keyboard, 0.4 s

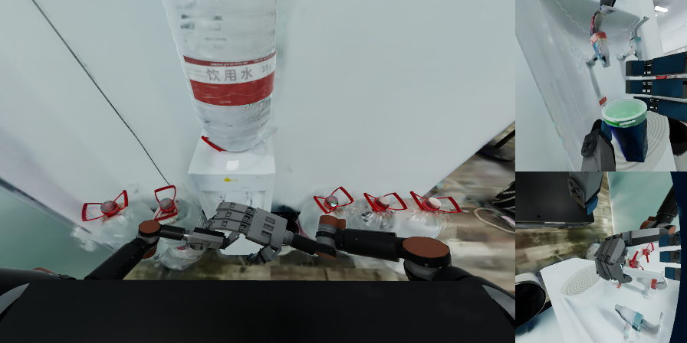R -55 650 239, -35 93 10, 59 30 -75, 141, tips -102 -35 149, -161 -197 130, -133 -217 126, -110 -244 117. L -154 732 379, 16 1 99, 97 -19 -15, 44, tips -100 59 139, -112 135 142, -70 127 131, -41 137 124. Base. Head 0 48. Camera 1291, 0 74 67, 100 0 0

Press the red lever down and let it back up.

R> d2 f2 s1 q1 middle -1 -1 -1 ring -2 -3 -2 L> x2 B 0 0 -0.1
